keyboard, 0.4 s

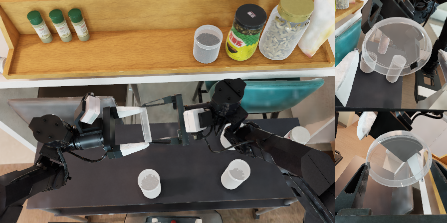R -43 579 257, -99 3 -17, -16 -51 85, 79. L -65 579 252, 98 -3 18, 17 -25 -95, 94. Camera 776, -1 89 45, 100 1 0

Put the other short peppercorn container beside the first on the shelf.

R> d16 f13 w6 k4 e3 l5 x41 L> a40 f6 s5 i1 e2 j1
